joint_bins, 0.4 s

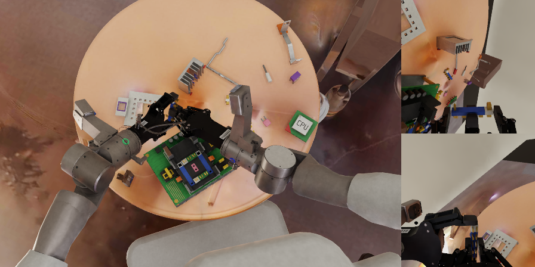R joints 12 32 -66 -79 66 -24 1, 427 -9 197, 76 62 -21, 41 -71 -57, 10. L joints -14 28 43 -89 -130 16 30, 430 1 200, 43 -70 -57, 50 -35 79, 68. Camera 113 32 1304, 22 -7 -97, -30 -95 0

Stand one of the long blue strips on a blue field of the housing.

128 128 128 128 128 128 128 0 131 134 126 120 125 128 130 250
